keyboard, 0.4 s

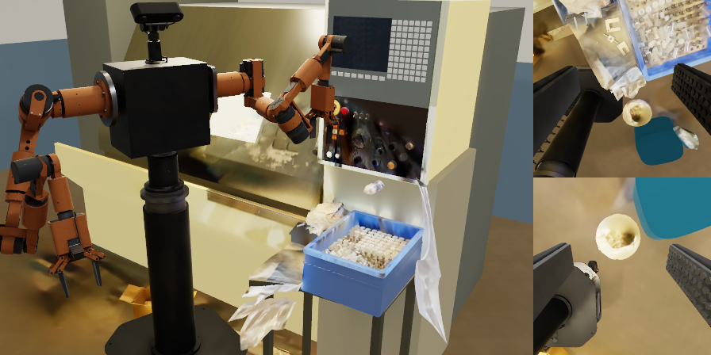R -459 712 1122, 17 97 -18, -82 4 -57, 72. L 184 489 1708, -1 100 0, 60 0 -80, 72. Base. Camera 992, 0 34 94, 100 0 0

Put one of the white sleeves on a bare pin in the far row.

B 19 6 -2.1
